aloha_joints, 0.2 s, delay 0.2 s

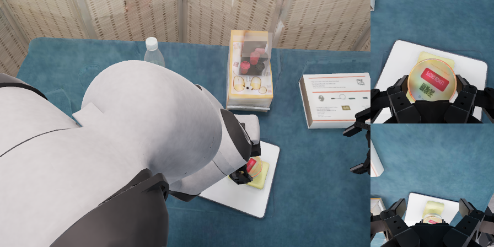R joints -69 -3 52 -140 28 127 7, 441 -328 173, -1 34 -94, -100 -3 0, 85. L joints -34 22 -3 -131 -71 157 71, 435 -110 59, 2 -50 -87, -100 -3 0, 71. Camera 90 18 832, 50 5 -86, 10 -99 0
[-0.598, 0.377, -0.055, -2.282, -1.231, 2.741, 1.243, 0.84, -1.212, -0.060, 0.903, -2.437, 0.481, 2.214, 0.114, 1.00]

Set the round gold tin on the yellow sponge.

[-0.597, 0.412, -0.069, -2.257, -1.263, 2.756, 1.272, 0.37, -1.210, -0.060, 0.902, -2.437, 0.480, 2.214, 0.116, 1.00]
